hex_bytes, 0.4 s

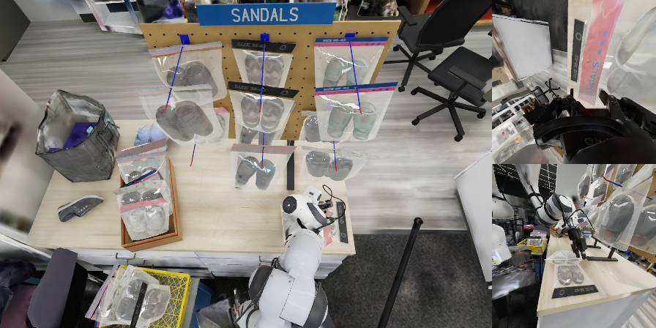R 288 1335 508, 56 79 26, -81 58 -3, 62. Camera 1447, -6 87 49, 100 6 0

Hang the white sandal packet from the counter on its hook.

8077FF7FA80D7FC7F3F2F
